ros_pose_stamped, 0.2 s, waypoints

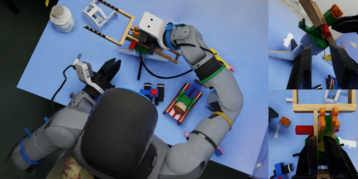R 308 66 179, 2 70 -71, 100 -3 0, 10. L 221 118 154, 97 -25 -6, -13 -70 70, 24. Camera -14 -32 1008, 20 8 -98, 36 -93 0
right_pose: {position: {x: 0.3079, y: 0.0660, z: 0.1787}, orientation: {x: -0.664, y: -0.645, z: -0.272, w: 0.264}}
right_gripper: {position: 0.0100}
left_pose: {position: {x: 0.2206, y: 0.1184, z: 0.1544}, orientation: {x: 0.705, y: 0.188, z: 0.596, w: 0.335}}
left_gripper: {position: 0.0239}

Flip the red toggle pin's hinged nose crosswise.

right_pose: {position: {x: 0.3074, y: 0.0625, z: 0.1821}, orientation: {x: -0.664, y: -0.645, z: -0.271, w: 0.263}}
right_gripper: {position: 0.0528}
left_pose: {position: {x: 0.2208, y: 0.1184, z: 0.1545}, orientation: {x: 0.705, y: 0.188, z: 0.596, w: 0.336}}
left_gripper: {position: 0.0235}
